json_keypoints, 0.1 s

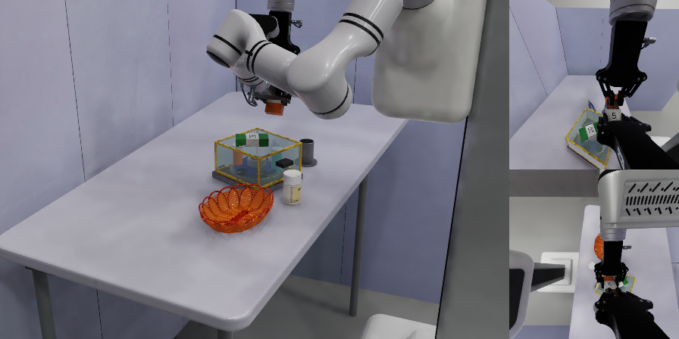R 291 7 257, 0 12 -99, 100 6 0, 13. L 289 17 209, 5 -84 -54, -100 -6 0, 36. Camera -151 1232 592, 34 -85 -39, -93 -37 1
{"right": {"points": [291.0, -7.4, 376.2, 273.9, 6.4, 257.0, 307.3, 8.5, 257.2]}, "left": {"points": [283.2, 117.7, 273.8, 261.2, 15.6, 208.5, 317.0, 18.8, 208.6]}}

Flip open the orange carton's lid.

{"right": {"points": [293.4, -38.1, 378.5, 275.3, -8.8, 262.4, 308.0, -7.1, 262.3]}, "left": {"points": [283.4, 117.7, 273.8, 264.4, 15.8, 208.5, 313.8, 18.6, 208.6]}}
